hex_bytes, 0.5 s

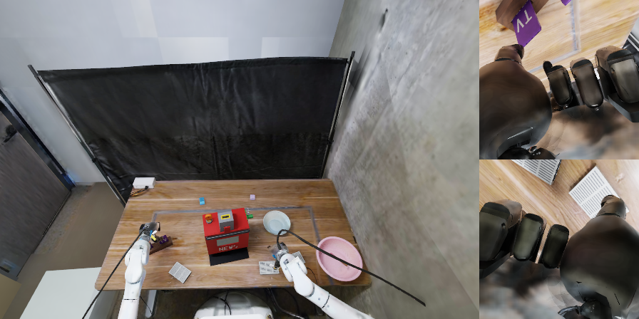R 194 1224 478, 1 100 -5, 4 -5 -100, 68, tips -4 -119 247, -4 -200 248, 13 -140 144, 30 -147 140, 45 -146 122. L -434 1199 612, 3 98 22, -49 -17 85, 34, tips -41 137 239, -41 179 239, -17 145 148, 0 151 137, 18 158 128. Camera 1340, 0 71 71, 100 -1 0

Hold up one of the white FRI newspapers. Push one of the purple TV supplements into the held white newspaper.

7F77DEA908137E67C61517D486A7FC7CB7767FB80080080080080080080080080081C7E0A9E7D37F77ECB4980F8217F6800800800800800800800800800800800800
